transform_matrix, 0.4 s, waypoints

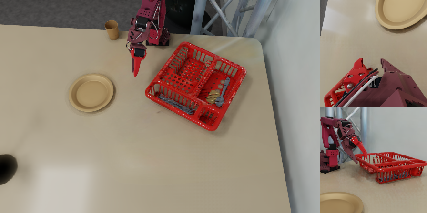R 233 -77 107, 59 -21 -78, -80 -29 -53, 33. Camera 694 11 740, -45 0 -89, 0 100 0
matrix: 0.116 -0.796 0.594 0.233 -0.933 -0.293 -0.211 -0.077 0.342 -0.530 -0.776 0.107; gripper: 0.033

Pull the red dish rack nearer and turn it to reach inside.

matrix: 0.494 -0.691 0.529 0.237 -0.749 -0.646 -0.145 -0.052 0.442 -0.325 -0.836 0.108; gripper: 0.034
